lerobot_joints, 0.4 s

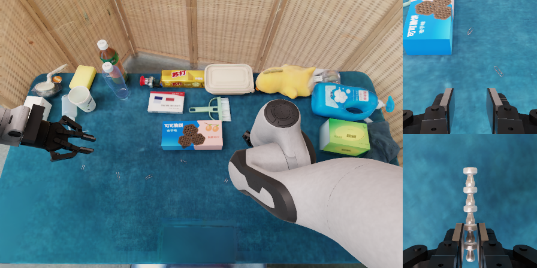R joints 9 15 -1 -137 -11 156 8, 515 -178 76, 9 -7 -99, -57 -82 1, 11. L joints 35 14 -4 -126 -45 106 97, 462 343 170, 5 -76 -64, -100 -7 1, 28. Camera 249 -12 834, 38 3 -92, 8 -100 0
{"right_j1.pos": 9.0, "right_j2.pos": 14.7, "right_j3.pos": -0.7, "right_j4.pos": -137.1, "right_j5.pos": -10.8, "right_j6.pos": 155.8, "right_j7.pos": 8.2, "right_grip.pos": 13, "left_j1.pos": 34.8, "left_j2.pos": 13.6, "left_j3.pos": -4.0, "left_j4.pos": -126.2, "left_j5.pos": -44.6, "left_j6.pos": 105.8, "left_j7.pos": 97.4, "left_grip.pos": 33}

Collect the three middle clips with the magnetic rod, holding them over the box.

{"right_j1.pos": 1.4, "right_j2.pos": 4.8, "right_j3.pos": 8.2, "right_j4.pos": -149.8, "right_j5.pos": -3.8, "right_j6.pos": 158.2, "right_j7.pos": -39.6, "right_grip.pos": 0, "left_j1.pos": 34.8, "left_j2.pos": 13.6, "left_j3.pos": -4.0, "left_j4.pos": -126.2, "left_j5.pos": -44.6, "left_j6.pos": 105.8, "left_j7.pos": 97.4, "left_grip.pos": 33}
